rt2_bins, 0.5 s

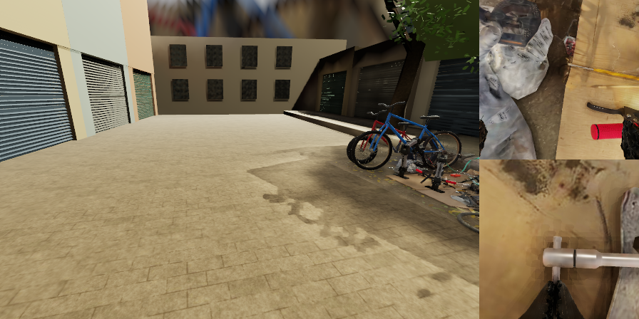R 398 17 25, 51 15 -85, 34 -94 5, 5. L 279 269 303, 46 -1 -89, -4 -100 -1, 94. Camera -2946 -2132 1131, 22 93 -28, 97 -23 0

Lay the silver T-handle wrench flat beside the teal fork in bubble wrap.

0 220 97 143 141 130 153 255 128 128 128 128 128 128 0
